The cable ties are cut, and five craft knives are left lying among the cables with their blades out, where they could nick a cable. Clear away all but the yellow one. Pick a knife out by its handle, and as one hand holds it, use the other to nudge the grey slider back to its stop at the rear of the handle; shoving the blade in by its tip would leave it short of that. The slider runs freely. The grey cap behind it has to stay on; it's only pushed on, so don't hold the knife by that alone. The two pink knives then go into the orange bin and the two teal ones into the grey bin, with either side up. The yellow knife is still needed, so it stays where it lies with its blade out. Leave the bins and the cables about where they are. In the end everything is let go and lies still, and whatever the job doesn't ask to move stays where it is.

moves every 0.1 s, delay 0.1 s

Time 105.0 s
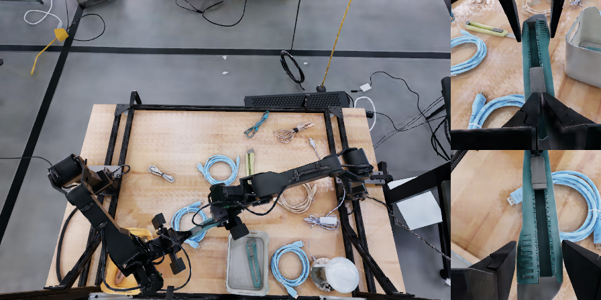C566 R495726287448581473454500589035 L474726275574551543547505412000

L512500507
L513501508
L513501507
L512501507
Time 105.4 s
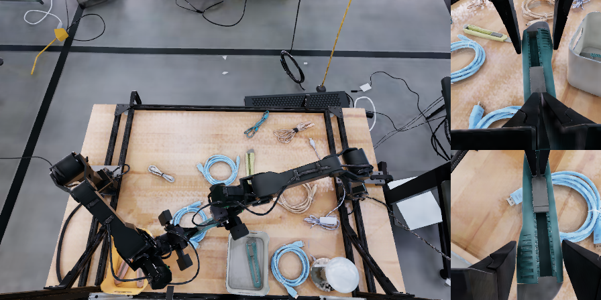C566 R495726287448581473454500589035 L479726278574552543547505412000

L512501507
L513502507
L512502507
L512501507
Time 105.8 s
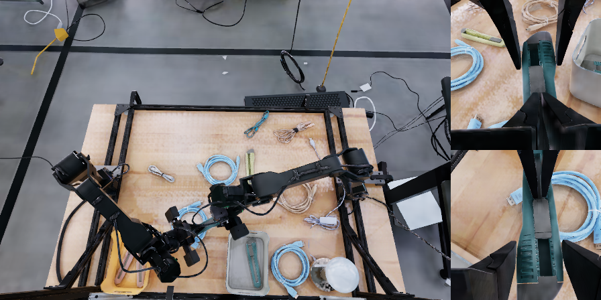C566 R495726287448581473454500589035 L484726281574552543547505412000

L511502506
L511502506
L510502505
L508503505
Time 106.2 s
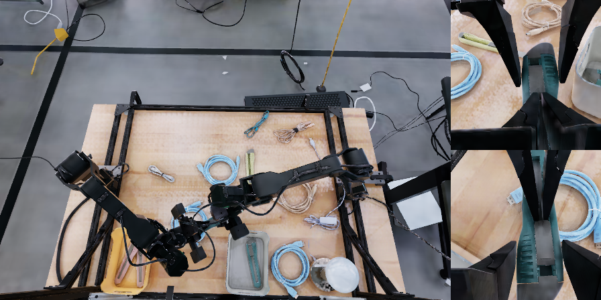C566 R495727287448581473454500589035 L488725283574552543547505412000

L505502504
L503503503
L502500502
R499498499 L499496500
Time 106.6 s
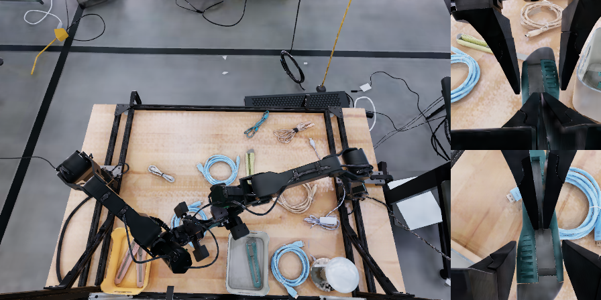C566 R495727287449582474454500589035 L490726284574552542547505412000

R499498500 L496493499
L494489498
L494488497
R501503500 L493489496
